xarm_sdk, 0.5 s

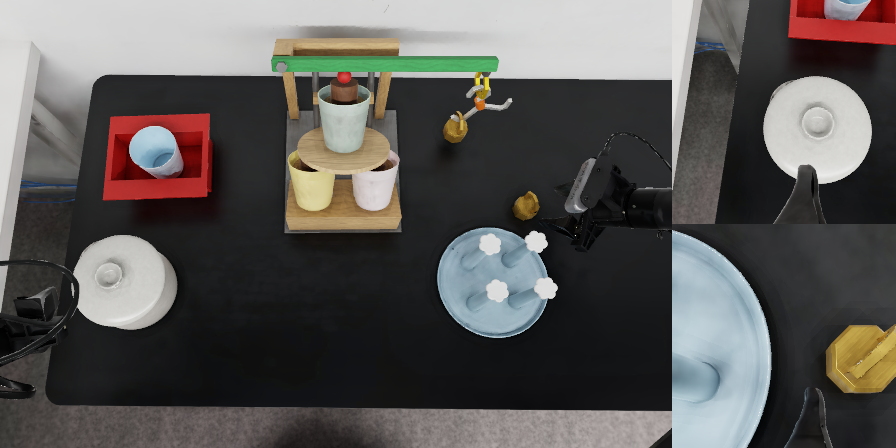R 408 -368 64, 29 49 -82, 87 -49 1, 56. L 228 314 327, 55 4 -83, 8 -100 0, 57. Camera 149 -6 859, 28 -1 -96, -2 -100 0
right.set_servo_cartesian([407.7, -368.4, 64.4, 179.1, -34.5, 60.9])
right.set_gripper_position(474)
left.set_servo_cartesian([228.1, 313.9, 327.5, 179.9, -33.4, 4.6])
left.set_gripper_position(485)

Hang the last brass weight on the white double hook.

right.set_servo_cartesian([413.6, -356.3, 42.9, 180.0, -34.9, 60.1])
right.set_gripper_position(481)
left.set_servo_cartesian([228.1, 313.8, 327.4, 179.9, -33.4, 4.7])
left.set_gripper_position(493)
